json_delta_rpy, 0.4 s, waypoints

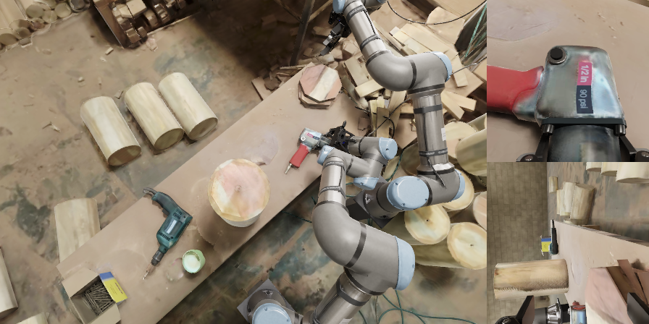R 641 -571 125, -5 98 -21, 1 -21 -98, 87. L 349 -300 28, 62 21 -75, 45 -89 12, 64. Camera 247 224 1224, 20 -17 -96, -65 -76 0

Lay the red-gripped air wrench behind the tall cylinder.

{"right": {"position": {"x": 0.0, "y": 0.0, "z": 0.2}, "rotation": {"roll": -0.1, "pitch": 0.0, "yaw": -0.1}, "grip": 1.00}, "left": {"position": {"x": 9.6, "y": 14.7, "z": 61.4}, "rotation": {"roll": -0.6, "pitch": -0.5, "yaw": -0.1}, "grip": 0.34}}
